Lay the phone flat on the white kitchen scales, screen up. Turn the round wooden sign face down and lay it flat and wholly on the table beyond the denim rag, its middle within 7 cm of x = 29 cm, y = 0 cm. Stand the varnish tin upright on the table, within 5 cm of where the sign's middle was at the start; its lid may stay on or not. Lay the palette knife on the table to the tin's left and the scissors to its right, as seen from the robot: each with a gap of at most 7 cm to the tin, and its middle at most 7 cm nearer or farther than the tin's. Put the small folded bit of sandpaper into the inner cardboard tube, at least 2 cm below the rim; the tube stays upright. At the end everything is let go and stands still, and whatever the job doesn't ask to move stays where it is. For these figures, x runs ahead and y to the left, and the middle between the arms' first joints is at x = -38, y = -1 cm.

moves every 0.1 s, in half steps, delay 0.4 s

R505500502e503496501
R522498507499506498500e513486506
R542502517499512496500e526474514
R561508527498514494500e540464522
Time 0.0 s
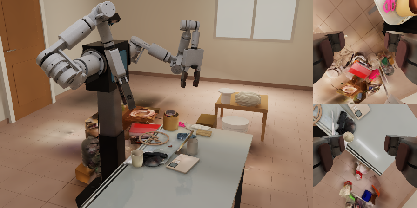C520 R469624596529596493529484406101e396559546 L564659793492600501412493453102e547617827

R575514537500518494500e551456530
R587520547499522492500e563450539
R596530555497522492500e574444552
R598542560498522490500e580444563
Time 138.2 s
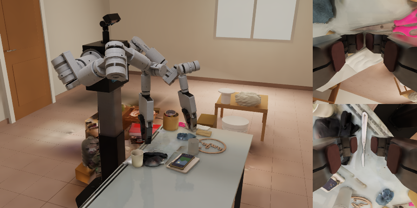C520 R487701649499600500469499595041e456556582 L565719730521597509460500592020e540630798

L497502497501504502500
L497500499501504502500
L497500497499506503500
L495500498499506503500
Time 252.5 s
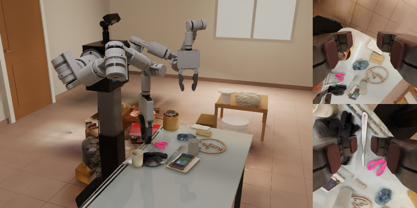C520 R487701649499600500469499595041e456556582 L559657765501600500600499498068e549608816

hold
hold
R501534497e510514505
R499596496e532546512
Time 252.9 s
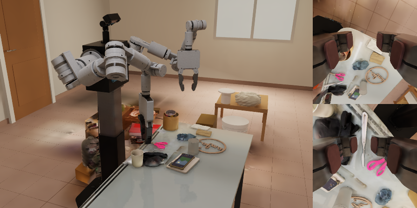C520 R487701649499600500469499595041e457556582 L559657765501600500600499498068e549608816

R490606497e534554513
R489554498e518528508
R494512500
hold
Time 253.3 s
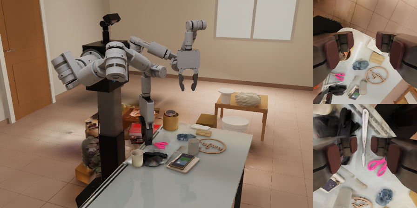C520 R488707649500600501469499595041e458558583 L559657765501600500600499498065e549608816

hold
hold
hold
hold
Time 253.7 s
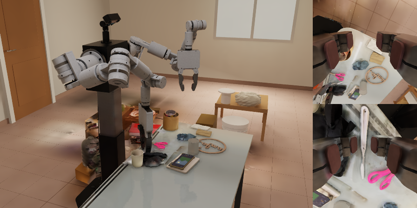C520 R486717649499600501469499595041e461564584 L559657765501600500600499498065e549608816

hold
hold
hold
hold
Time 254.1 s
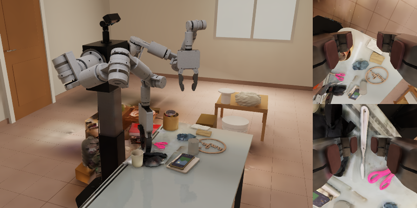C520 R486717649499600501469499595041e461564584 L559657765501600500600499498068e549608816

hold
hold
hold
hold
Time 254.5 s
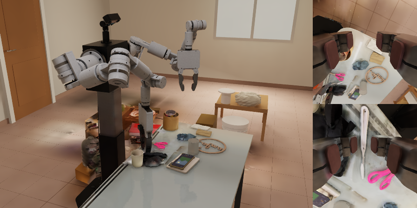C520 R486717649499600501469499595041e461564584 L559657765501600500600499498067e549608816

hold
hold
hold
hold
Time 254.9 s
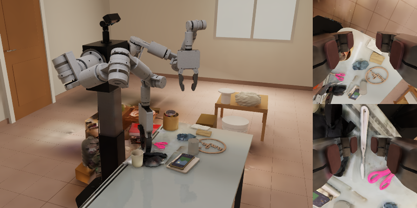C520 R486717649499600501469499595041e461564584 L559657765501600500600499498064e549608816

hold
hold
hold
hold
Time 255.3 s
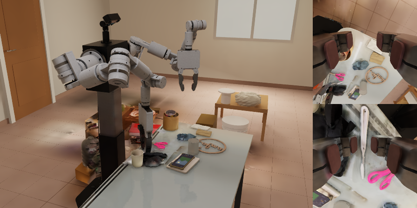C520 R486717649499600501469499595041e461564584 L559657765501600500600499498066e549608816

hold
hold
hold
hold
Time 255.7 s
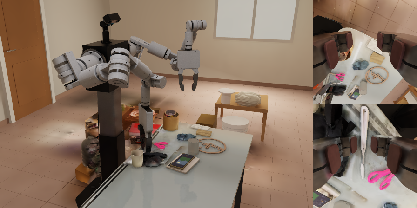C520 R486717649499600501469499595041e461564584 L559657765501600500600499498068e549608816

hold
hold
hold
hold
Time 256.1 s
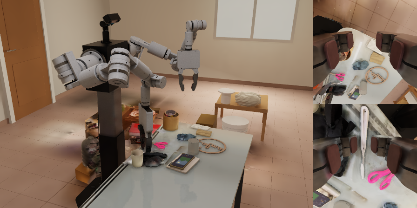C520 R486717649499600501469499595041e461564584 L559657765501600500600499498066e549608816

hold
hold
hold
hold
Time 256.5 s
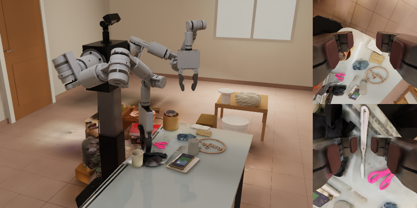C520 R486717649499600501469499595041e461564584 L559657765501600500600499498065e549608816

hold
hold
hold
hold
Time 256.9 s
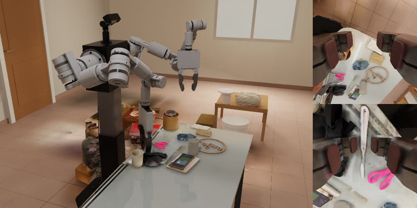C520 R486717649499600501469499595041e461564584 L559657765501600500600499498067e549608816

hold
hold
hold
hold
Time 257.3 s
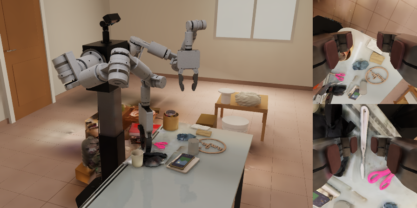C520 R486717649499600501469499595041e461564584 L559657765501600500600499498068e549608816

hold
hold
hold
hold
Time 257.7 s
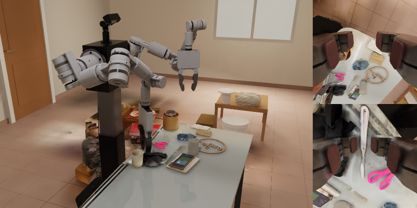C520 R486717649499600501469499595041e461564584 L559657765501600500600499498066e549608816

hold
hold
hold
hold
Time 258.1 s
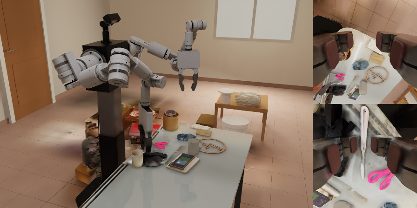C520 R486717649499600501469499595041e461564584 L559657765501600500600499498064e549608816

hold
hold
hold
hold
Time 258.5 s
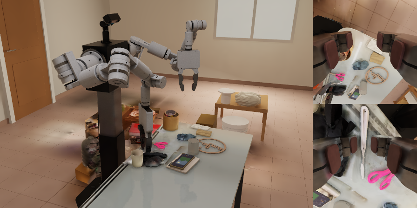C520 R486717649499600501469499595041e461564584 L559657765501600500600499498067e549608816

hold
hold
hold
hold
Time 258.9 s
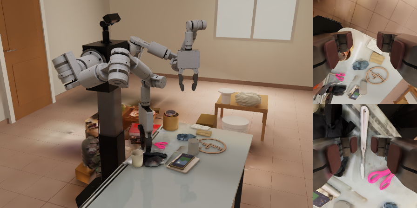C520 R486717649499600501469499595041e461564584 L559657765501600500600499498068e549608816

R500502500
hold
R500504500e502478516
R500504500e500474519
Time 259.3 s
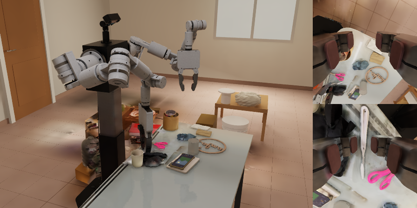C520 R486717649499600501469499595041e462564584 L559657765501600500600499498066e549608816

R500500500
R500500500
R499498498
hold
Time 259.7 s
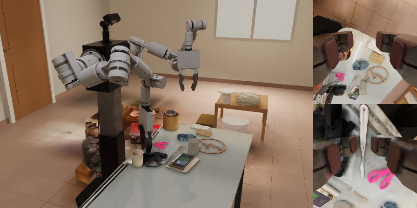C520 R486718649499600501469499595041e462562586 L559657765501600500600499498064e549608816

R502496499
R502496499
hold
hold
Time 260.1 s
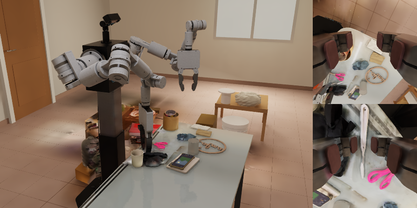C520 R486718649499600500469499595041e462560587 L559657765501600500600499498068e549608816

hold
hold
hold
hold
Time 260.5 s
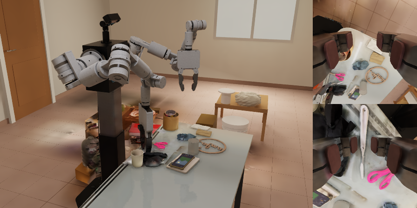C520 R486717649499600501469499595041e462560587 L559657765501600500600499498068e549608816

hold
hold
hold
hold
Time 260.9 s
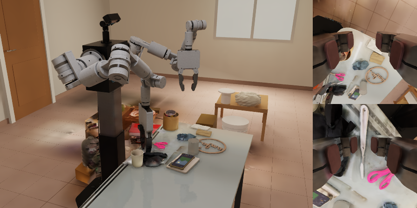C520 R486717649499600501469499595041e462560587 L559657765501600500600499498065e549608816

hold
hold
hold
hold
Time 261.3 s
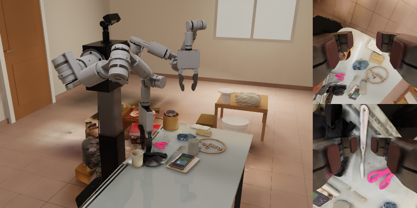C520 R486717649499600501469499595041e462560587 L559657765501600500600499498064e549608816

hold
hold
hold
hold
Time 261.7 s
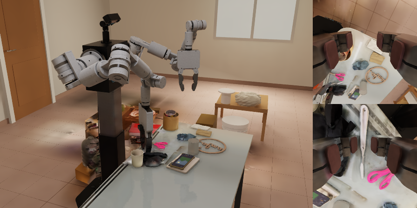C520 R486717649499600501469499595041e462560587 L559657765501600500600499498067e549608816

hold
hold
hold
hold
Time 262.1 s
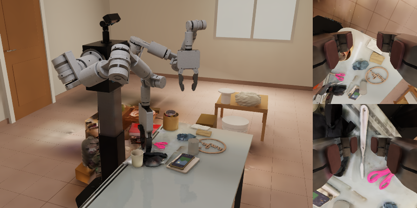C520 R486717649499600501469499595041e462560587 L559657765501600500600499498068e549608816

hold
hold
hold
hold
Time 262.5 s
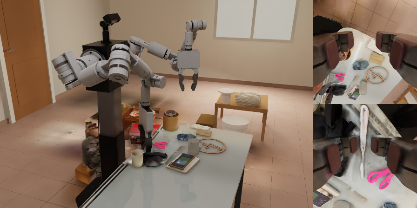C520 R486717649499600501469499595041e462560587 L559657765501600500600499498065e549608816

hold
hold
hold
hold
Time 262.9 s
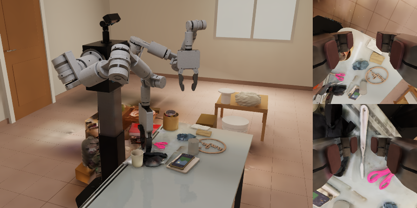C520 R486717649499600501469499595041e462560587 L559657765501600500600499498065e549608816

hold
hold
hold
hold
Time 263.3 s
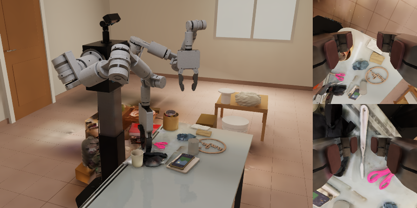C520 R486717649499600501469499595041e462560587 L559657765501600500600499498068e549608816

hold
hold
hold
hold
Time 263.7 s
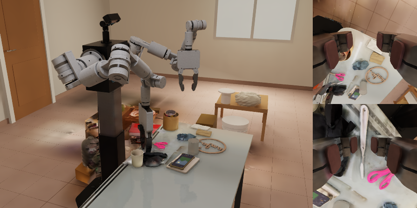C520 R486717649499600501469499595041e462560587 L559657765501600500600499498068e549608816

hold
hold
hold
hold
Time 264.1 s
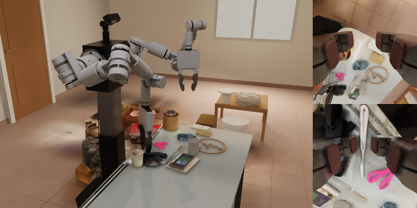C520 R486717649499600501469499595041e462560587 L559657765501600500600499498065e549608816

hold
hold
hold
hold
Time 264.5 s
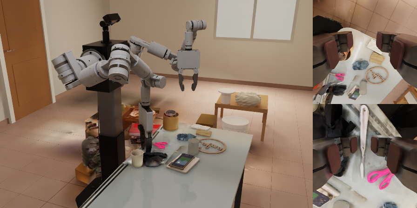C520 R486717649499600501469499595041e462560587 L559657765501600500600499498065e549608816

hold
hold
hold
hold
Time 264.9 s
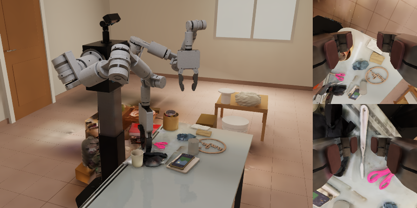C520 R486717649499600501469499595041e462560587 L559657765501600500600499498068e549608816

hold
hold
hold
hold
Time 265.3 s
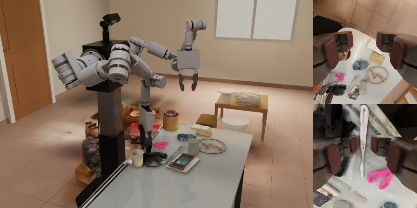C520 R486717649499600501469499595041e462560587 L559657765501600500600499498068e549608816

hold
hold
hold
hold
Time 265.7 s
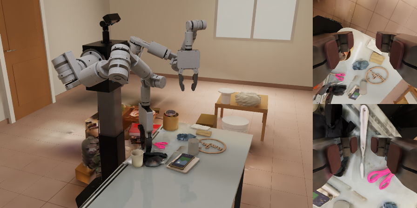C520 R486717649499600501469499595041e462560587 L559657765501600500600499498064e549608816

hold
hold
hold
hold
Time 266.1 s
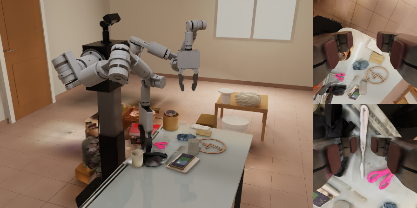C520 R486717649499600501469499595041e462560587 L559657765501600500600499498066e549608816

hold
hold
hold
hold
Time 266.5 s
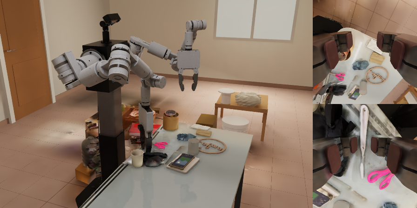C520 R486717649499600501469499595041e462560587 L559657765501600500600499498068e549608816

hold
hold
hold
hold
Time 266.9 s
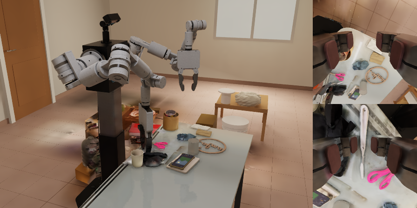C520 R486717649499600501469499595041e462560587 L559657765501600500600499498067e549608816

hold
hold
hold
hold
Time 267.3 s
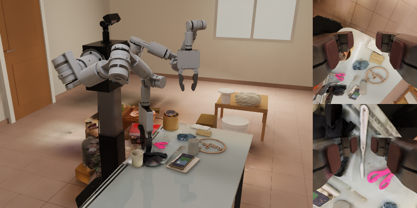C520 R486717649499600501469499595041e462560587 L559657765501600500600499498064e549608816

hold
hold
hold
hold
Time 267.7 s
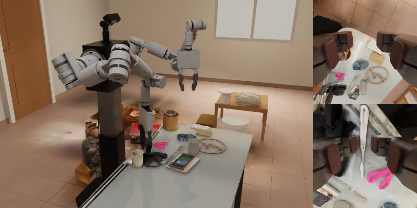C520 R486717649499600501469499595041e462560587 L559657765501600500600499498066e549608816

hold
hold
hold
hold
